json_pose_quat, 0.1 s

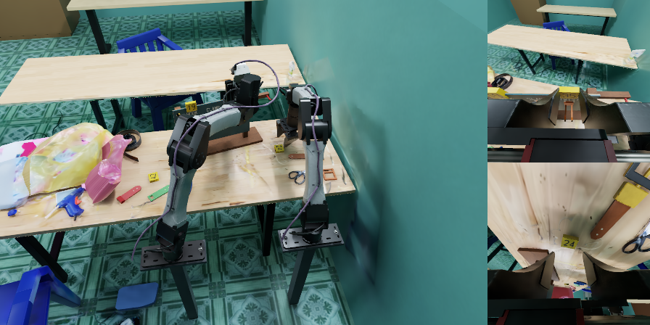R 449 -235 58, 11 -1 -99, -97 -20 -10, 61. L 512 -33 267, 97 22 -13, 22 -98 0, 40. Camera -539 74 974, 69 -10 -72, -14 -99 0
{"right": {"position": [0.449, -0.235, 0.058], "rotation": [0.028, -0.774, 0.631, -0.045], "gripper": 0.061}, "left": {"position": [0.512, -0.033, 0.267], "rotation": [0.073, -0.746, -0.084, -0.657], "gripper": 0.040}}

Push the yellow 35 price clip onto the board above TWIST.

{"right": {"gripper": 0.062}, "left": {"position": [0.511, -0.033, 0.259], "rotation": [0.072, -0.746, -0.083, -0.657], "gripper": 0.027}}
